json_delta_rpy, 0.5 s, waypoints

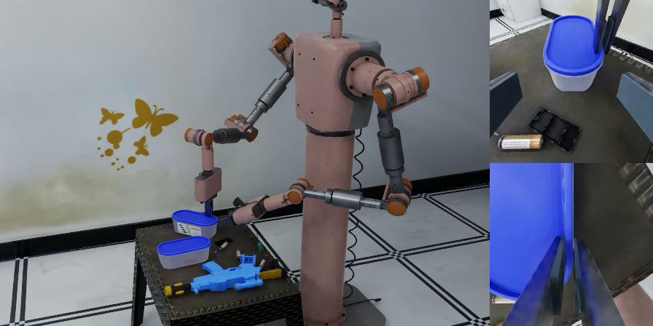R 442 -97 69, 0 0 -100, -72 -69 0, 6. L 406 5 88, 62 -63 -46, -71 -70 -1, 78. Camera 934 1684 941, -32 -88 -34, -94 34 0

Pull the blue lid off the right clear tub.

{"right": {"position": {"x": 2.8, "y": 0.2, "z": 3.2}, "rotation": {"roll": -0.1, "pitch": 0.1, "yaw": 0.5}, "grip": 0.00}, "left": {"position": {"x": 10.8, "y": -14.5, "z": -25.0}, "rotation": {"roll": -0.3, "pitch": -0.3, "yaw": 0.2}}}
